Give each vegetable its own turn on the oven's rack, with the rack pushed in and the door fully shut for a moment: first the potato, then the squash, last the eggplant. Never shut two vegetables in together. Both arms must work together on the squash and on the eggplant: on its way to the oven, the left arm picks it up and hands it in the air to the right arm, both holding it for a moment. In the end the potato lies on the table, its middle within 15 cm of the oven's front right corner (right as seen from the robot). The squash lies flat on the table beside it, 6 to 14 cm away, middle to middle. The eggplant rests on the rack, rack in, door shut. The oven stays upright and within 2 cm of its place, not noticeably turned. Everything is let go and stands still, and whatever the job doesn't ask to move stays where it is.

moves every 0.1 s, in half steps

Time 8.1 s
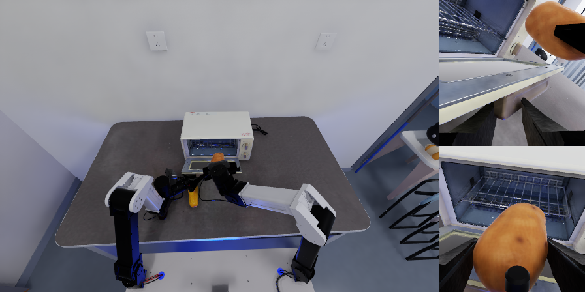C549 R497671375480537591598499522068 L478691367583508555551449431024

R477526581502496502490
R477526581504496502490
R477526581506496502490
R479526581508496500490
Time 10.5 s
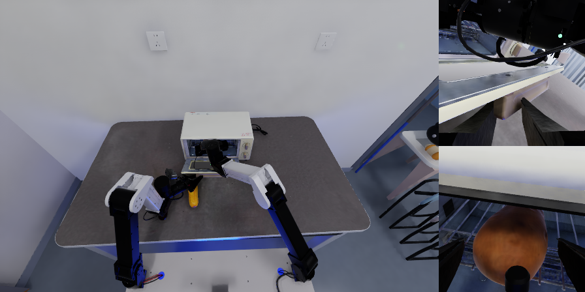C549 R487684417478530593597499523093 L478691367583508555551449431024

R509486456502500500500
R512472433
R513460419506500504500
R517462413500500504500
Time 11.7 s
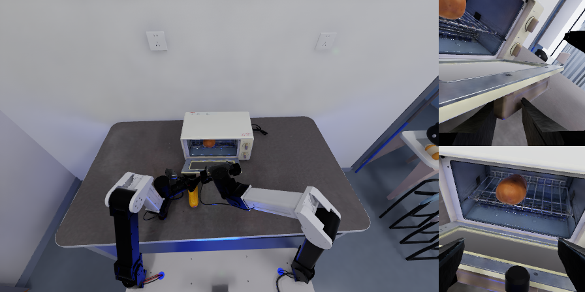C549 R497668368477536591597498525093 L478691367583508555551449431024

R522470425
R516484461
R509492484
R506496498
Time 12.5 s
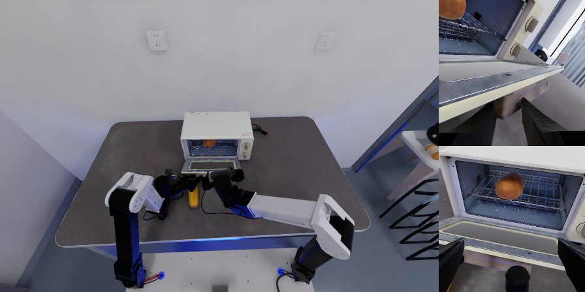C549 R500666361479536591597498523093 L478691367583508555551449431024

R500494498
R500496498
hold
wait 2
L500492502494498496490
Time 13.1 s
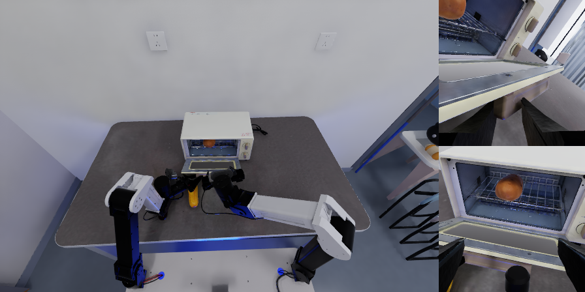C549 R500666361479536591597499523093 L478690367583508555551449431024

L500482506486498491490
L497470512475496483490
L499466514465494476490
L499460520454494467490
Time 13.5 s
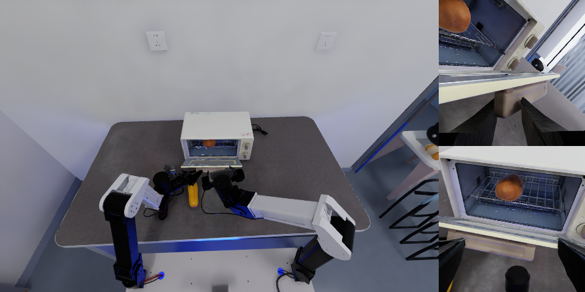C549 R500666361479536591597499523093 L478683371582505558547437439023

L499458526448496463490
L500460532446498461490
L500462532448500461489
L502468536450500463488
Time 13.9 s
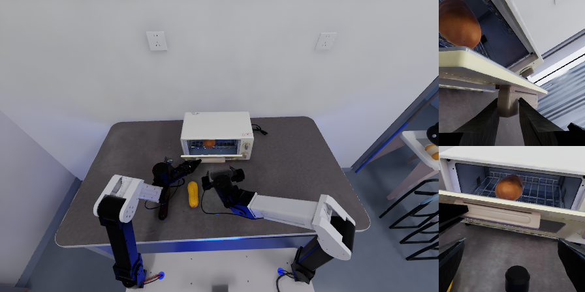C549 R500666361479536591597499523093 L477674379579503561533414461019

L504468540452502463490
L503472544454502465490
L505474546458504466491
L505482548462504468512
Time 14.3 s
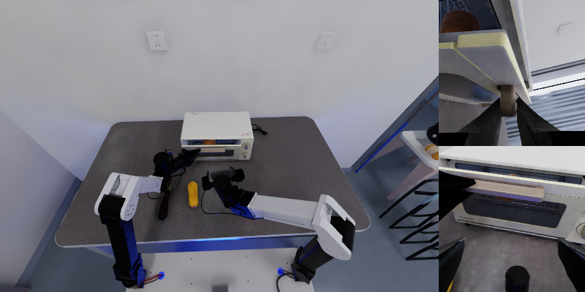C549 R500666361479536591597499523093 L477668390577502564515402485016

L505486548466504468513
L514496535469506474510
L521510523471510480500
L522516507479510489500
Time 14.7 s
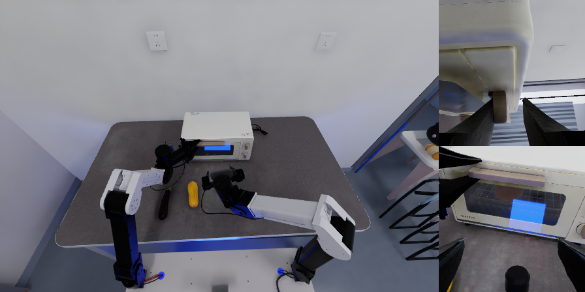C549 R500666361479536591597499523093 L477664398575499566501400497027

L518516495486510493500
L512516495490508497500
L510518495492508500500
L510518493492506500500
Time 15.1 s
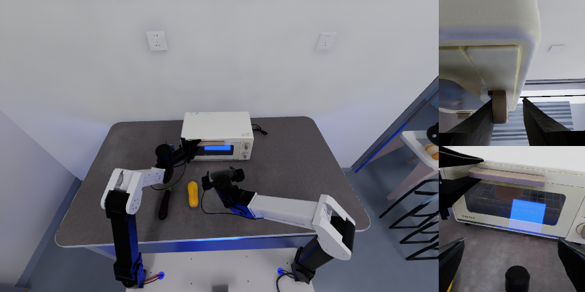C549 R500666361479536591597499523093 L478664398576499565500400498027

L510516493492506500500
L508516494492506500500
L506516494492506500500
L504514494494504500500
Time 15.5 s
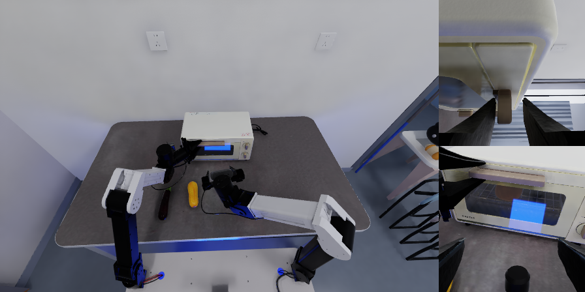C549 R500666361479536591597499523093 L478665398577500564499400501027

L504508494
L502504494
L502504494
L502504496
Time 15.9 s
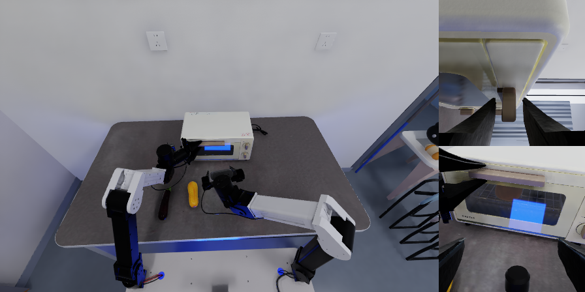C549 R500666361479536591597499523093 L478666398577501564499400502027

hold
hold
L500500500500502500480
L500498500500502500480
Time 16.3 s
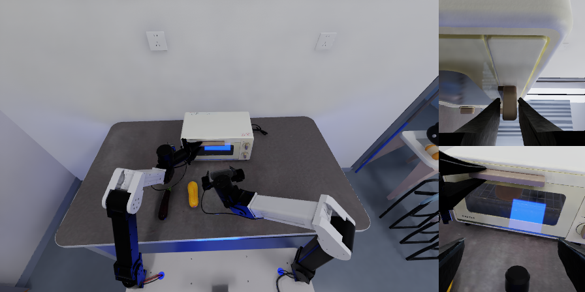C549 R500666361479536591597499523093 L479666397578501563499400502015

L500498500500500500489
hold
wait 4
L499502488506500506504
L500504474511500513500
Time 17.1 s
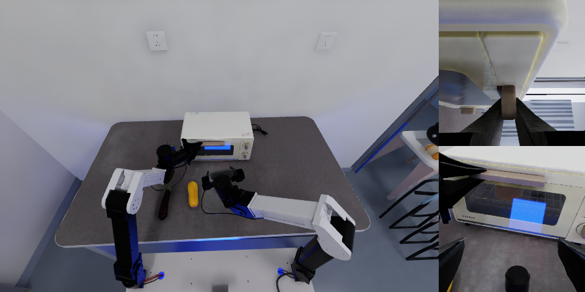C549 R500666361479536591597499523093 L479666397577501564501400500011

L499510452523504521507
L502514438529506526500
L502522432534508530508
L500526434536510532500
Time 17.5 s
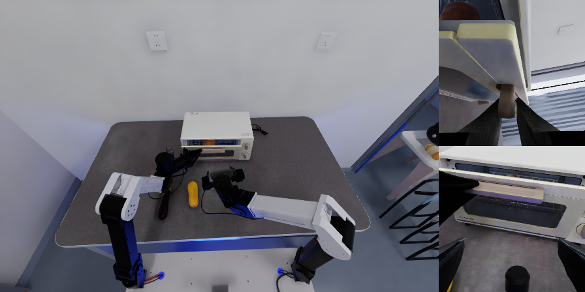C549 R500666361479536591597499523093 L479669387578503563516403484015

L500534436538510534508
L500538438540510534500
L499544442544510537507
L501548446546510539500
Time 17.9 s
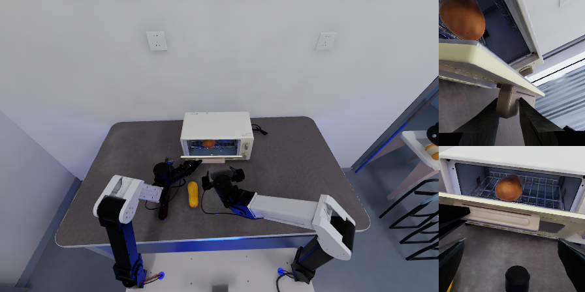C549 R500666361479536591597499523093 L478676376580505560533413463020

L501552452550510541507
L498556458552508541500
L498552468548508537500
L499548476544506533500
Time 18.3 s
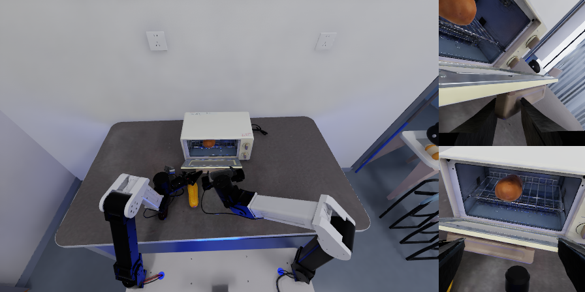C549 R500666361479536591597499523093 L478686369582506557546435440023

L499536486535504526500
L498528492527502522500
L498516498517500515500
L498508500512498509500
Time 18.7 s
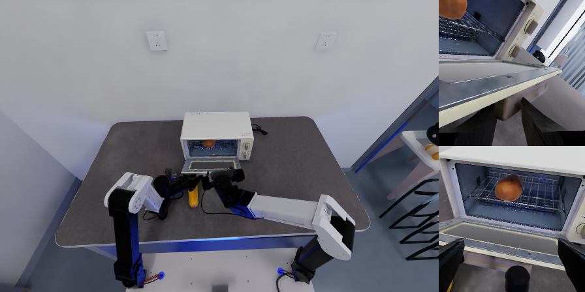C549 R500666361479536591597499523093 L478690367583507555549446432024

L498504502508496506500
L498502502508496504500
L498502504506496504500
L500502504506496504500
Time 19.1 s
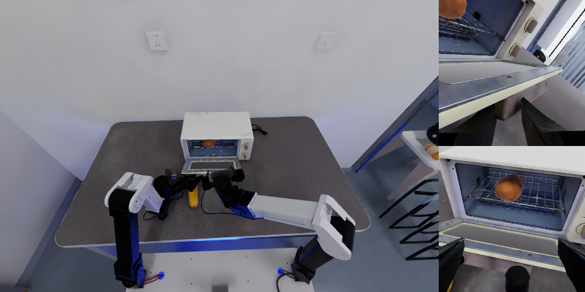C549 R500666361479536591597499523093 L478690367583508555550447431024

L498502504506496504500
L498500504504496502490
L500498504
L500498504
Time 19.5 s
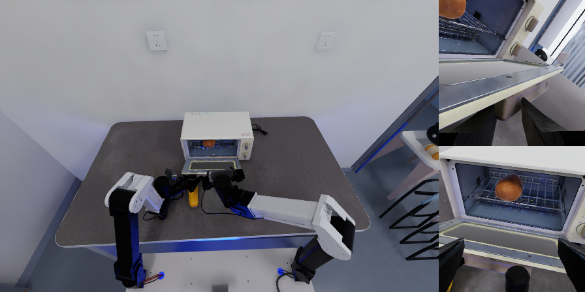C549 R500666361479536591597499523093 L478691367583508555551449431024

L498498504
L498498504
L498498504
R483506519500506500500 L498498504
R466510538500512500500 L498498504
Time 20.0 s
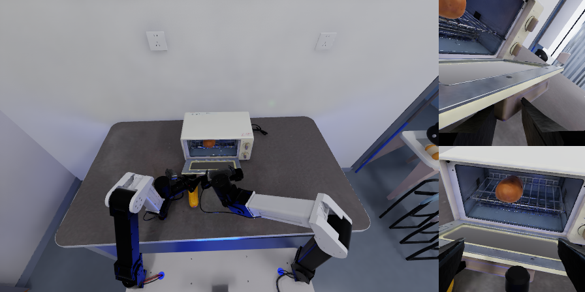C549 R498666363481535591598499521093 L478691367583508555551449431024

R456520562500514500500 L498498504
R460524576500514500500 L498498504
R475530589500510500500 L498498504
R487532591 L498498504
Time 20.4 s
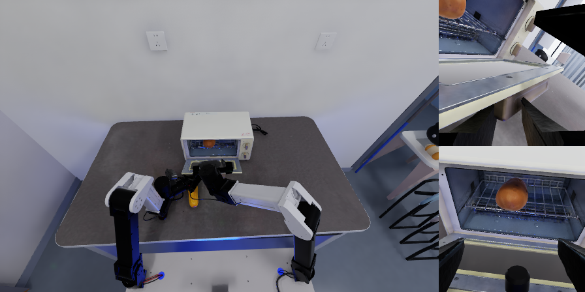C549 R491671377488536593599499514093 L478691367583508555551449431024

R491532592502502500500 L498498504
R487530589506498500500 L498498504
R485528589510498501500 L498498504
R485526591512498501500 L498498504
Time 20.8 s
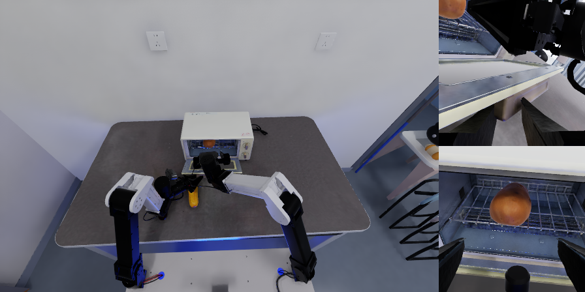C549 R489677394488532594599499513093 L478691367583508555551449431024

R485520591510498501500 L498498504
R487516591510498501500 L498498504
R489518580 L498498504
R490522568500498498500 L498498504
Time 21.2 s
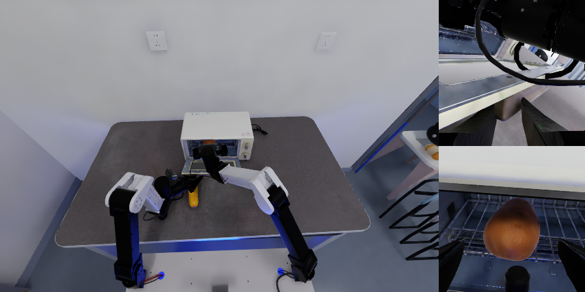C549 R487680410488527596599500512093 L478691367583508555551449431024

R491524554 L498498504
R493526546494496498500 L498500504
R497524526494498498460 L498500504
R499518510496498498460 L498500504
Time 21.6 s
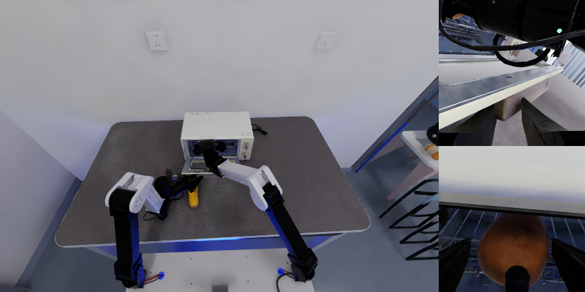C549 R486682417488529595599499513074 L478691367583508555551449431024

R498510502498498498460
R498510502498498498460
R498510502498498498460
R498510500498498500460
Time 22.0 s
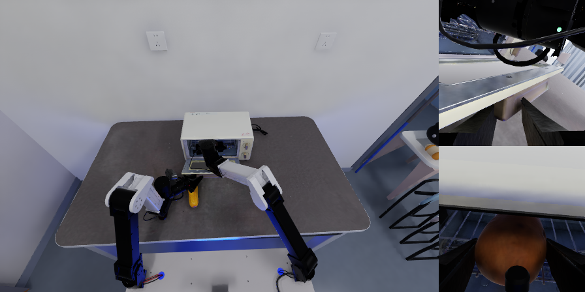C549 R486682417488529595599499513066 L478691367583508555551449431024

R498510500500498500460
R498510500
R498508500
R500508498
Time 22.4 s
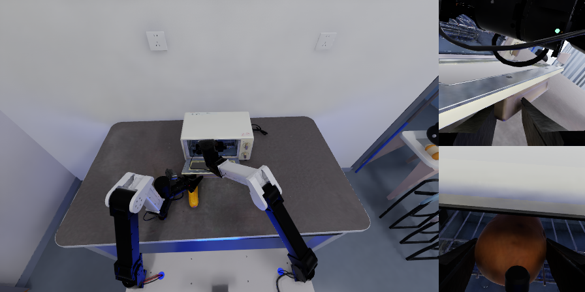C549 R486682418488528595599499513066 L478691367583508555551449431024

R500508498
R500494502500500498490
R498478504502500498490
R500478504
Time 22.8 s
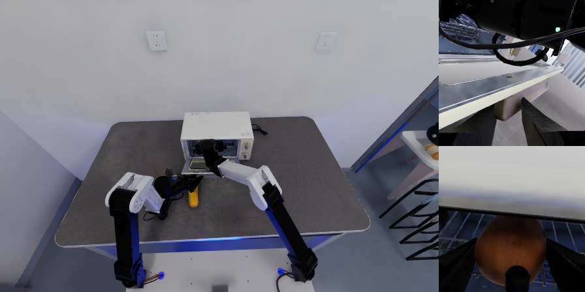C549 R485682418488529595599498514066 L478691367583508555551449431024

R500480502
R500482502
R502482502
R502482502
R502482502
R500482502
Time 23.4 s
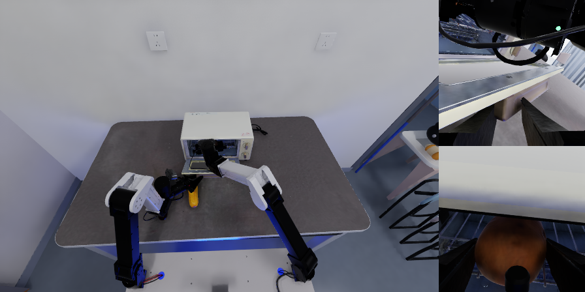C549 R485682418487529595599498514066 L478691367583508555551449431024

R502482502
R502486502
R502490502
R502496502
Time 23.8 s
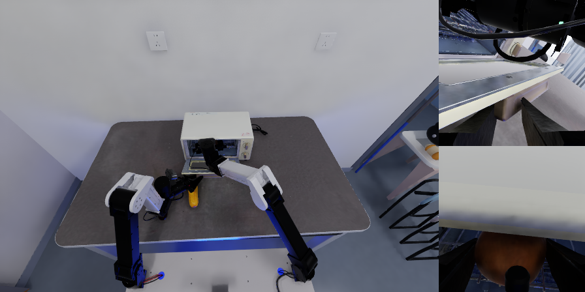C549 R485680418487528595599498514066 L478691367583508555551449431024

hold
hold
hold
R504498472
R505498446
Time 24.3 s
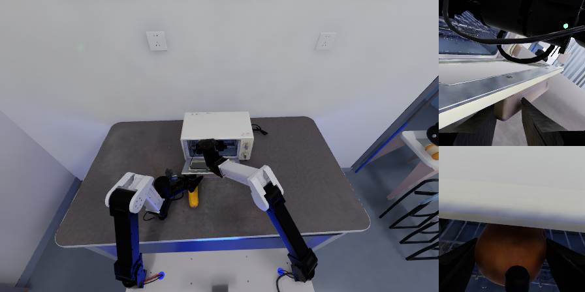C549 R486680415488528595599498513066 L478691367583508555551449431024

R507492418498498500490
R508490404496498502490
R512482401492500502490
R514478403490502501490
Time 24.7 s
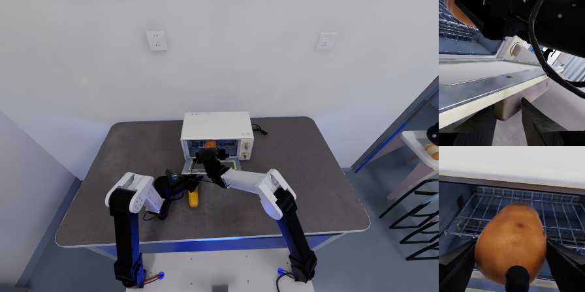C549 R488676398487530594599498515066 L478691367583508555551449431024

R514478403488502499490
R516480403488502499490
R518480395492502498490
R522476391
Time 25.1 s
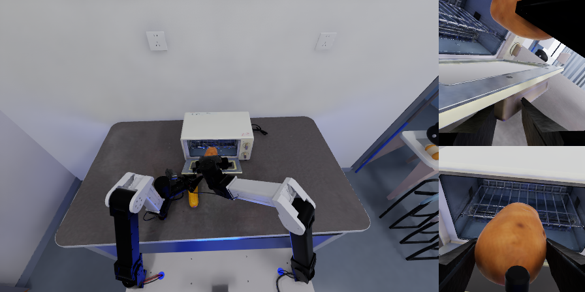C549 R490669379487534593599499514066 L478691367583508555551449431024

R567486420
R611496450498500500490
R639508486
R638510502502498502490
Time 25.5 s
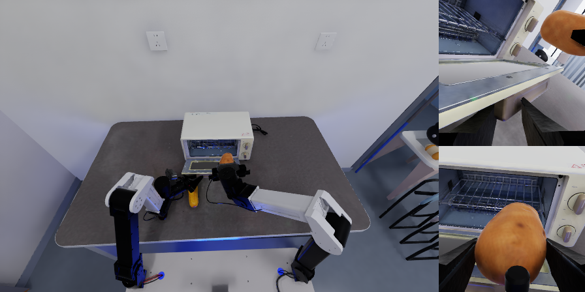C549 R511668370488535593599499513066 L478691367583508555551449431024

R630522509504494500490
R627528513504494500490
R619544521504494500490
R613556529504492502490
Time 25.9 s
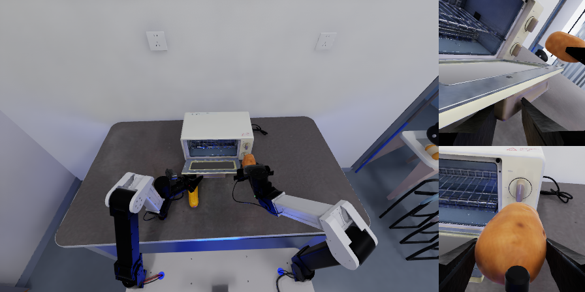C549 R537675374488534593599499513066 L478691367583508555551449431024

R598574538504492500490 L498492504494498496490
R586582543506492500490 L498486506490496491490
R558584539506492502490 L499476512481496485490
R538582534506492502490 L499470514471496480490
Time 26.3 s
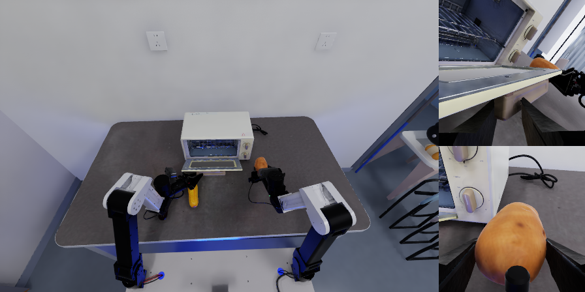C549 R553692382487533593599500514066 L478686369582506557550444433024

R511570525506494502490 L499474514465496478490
R499562518504496502490 L499482512463498478490
R493540512 L500490508467498480490
R496528504 L498498502471500484490
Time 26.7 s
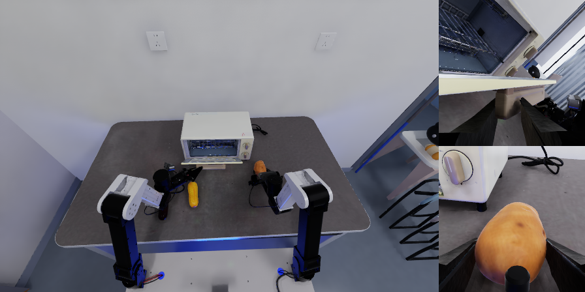C549 R554704385485532594599500516066 L478680373580504559545431443022

R498512500502498500529 L500508496478502491522
R498504498500498500529 L500512492484504493522
R498502496500498500524 L505516482486510495516
R498504496498498500506 L520514469488522495500
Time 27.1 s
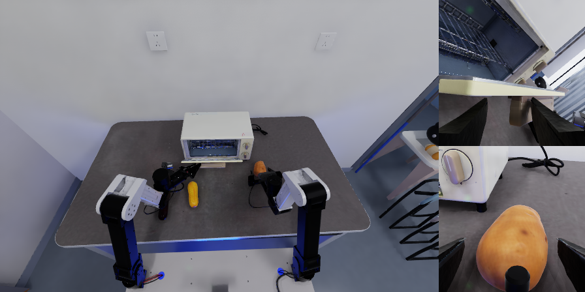C549 R554704386485530594599500516093 L475679376575504566548428450043

R498506494 L522514465488524497500
R500508494 L522516465488524497500
R500506494 L522514467490522497500
R500506496 L497508456494518498500
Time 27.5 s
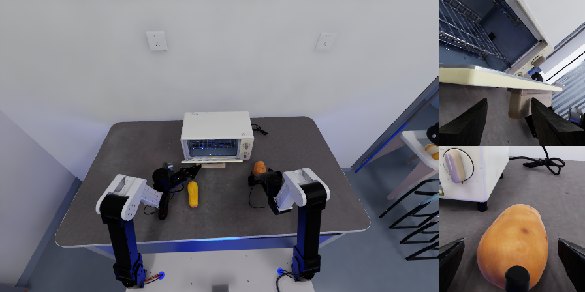C549 R554704385484531594599500517093 L476681374578506563545426451043

R500504498 L473502448496514498500
L451494445498508504500
L447490441498506508500
L471502444486500527513
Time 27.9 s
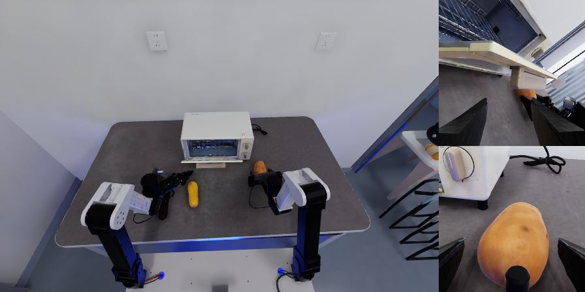C549 R554705385484531594599500517093 L466680366577511563549426454046

L497514454476492543513
L508524460467486556523
L506534462460480564517
L506532462460478566514
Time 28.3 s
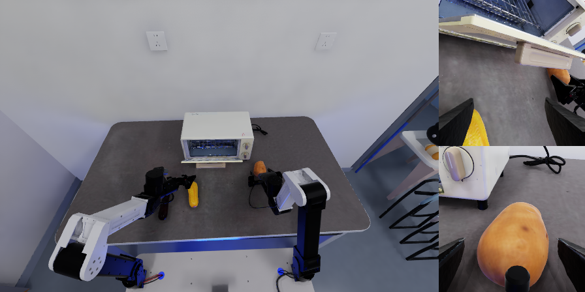C549 R554705385484531594599500517093 L467683359559547565576440474071

L504530460460478566506
L500528462460478564500
L498522462460476564500
L498520464463476558500
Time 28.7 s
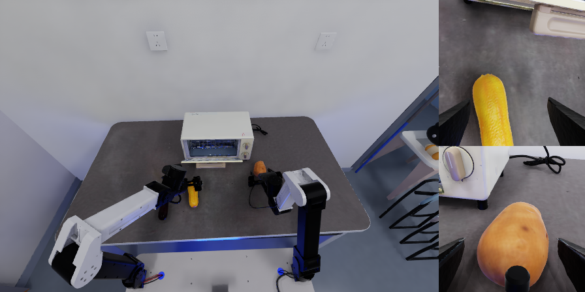C549 R554705385484531594599500517093 L468686354522579557597474498075

L496518464465478552500
L496514472474482539500
L497508476480486527500
L499502486489492513500
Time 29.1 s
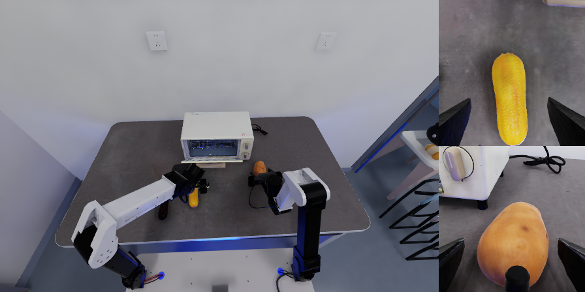C549 R554705385484531594599500517093 L467689350496589546600500509075

L500498492494496504500
L502498496
L504498496
L506498498
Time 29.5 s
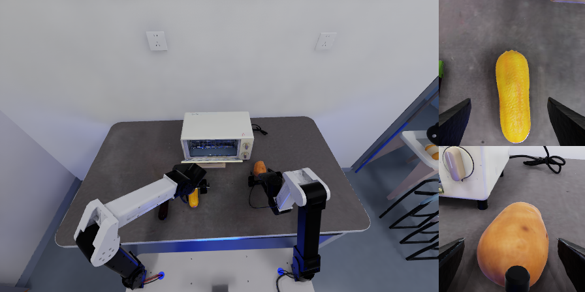C549 R554705385484531594599500517093 L467689349494589545599502511075

L506498498
L506498498
L504500496
L504500496
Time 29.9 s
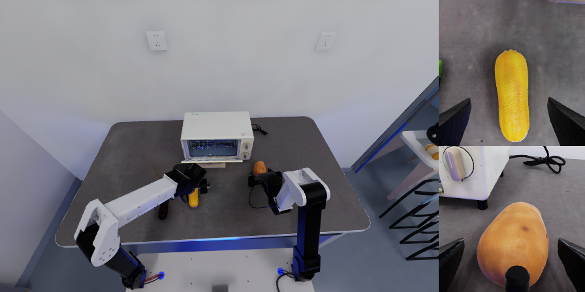C549 R554705385484531594599500517093 L467689349494590544599501511075

hold
hold
hold
hold
L502520508500498500500
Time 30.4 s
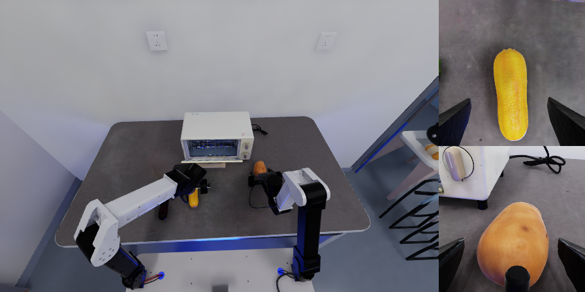C549 R554705385484531594599500517093 L467689349495590544599501511075

L501544516500494500500
L499562524500490500500
L497568526500490500500
L496560528502492500500
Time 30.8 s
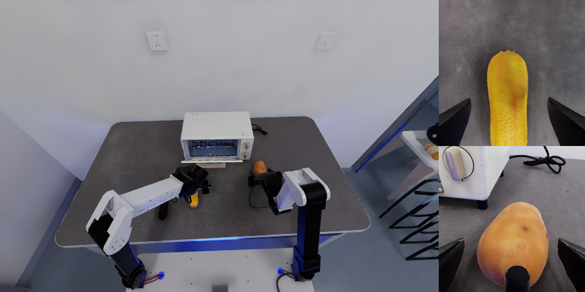C549 R554705385484531594599500517093 L468699353493590543599500515075

L495554526
L493544524
L493540522
L493524512
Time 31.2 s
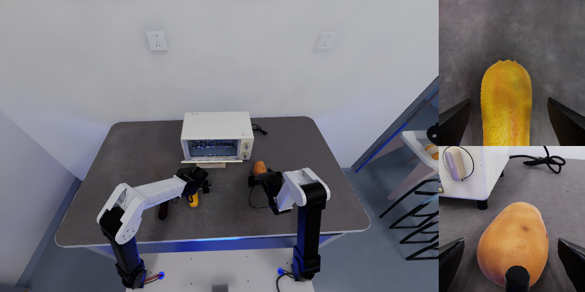C549 R554705385484531594599500517093 L467707357492590544598500518075

L496512504
L496506500
L496506498
L496506498
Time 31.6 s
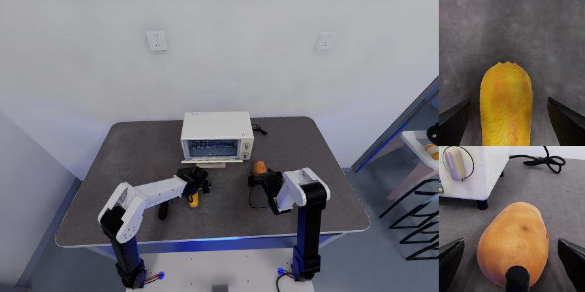C549 R554705385484531594599500517093 L467707357493590544598500517075

L496506498
L498504500
hold
hold
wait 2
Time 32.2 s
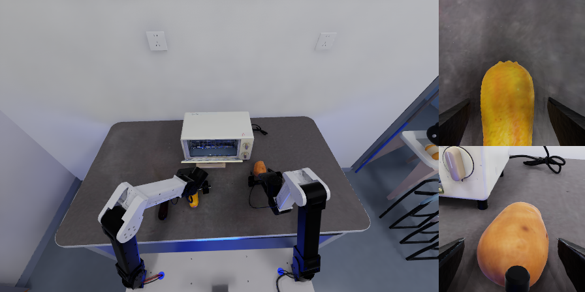C549 R554705385484531594599500517093 L467708357492590544599500517075

R503486476 L498500500500500500460
R507472450 L498500500500500500460
R497450422502498500500 L500500500500500500460
R483442405500494500500 L500500500500500500460
